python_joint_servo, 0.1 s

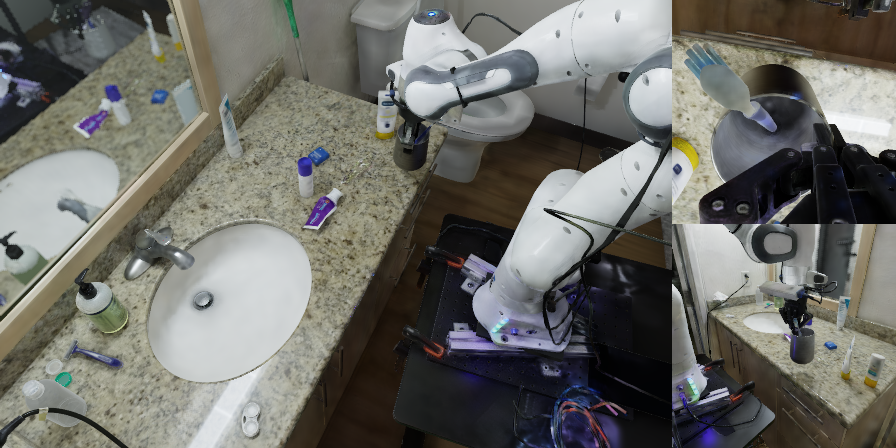R joints -11 -23 -28 -152 -13 130 -30, 312 -245 145, -1 0 -100, 0 100 0, 5. Camera 213 603 1000, 19 -55 -81, -95 -32 0
arm.servo_j([-0.186, -0.402, -0.487, -2.646, -0.223, 2.275, -0.522])
arm.gripper.move(0.005)

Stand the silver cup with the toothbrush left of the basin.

arm.servo_j([-0.183, -0.402, -0.483, -2.649, -0.222, 2.278, -0.519])
arm.gripper.move(0.000)
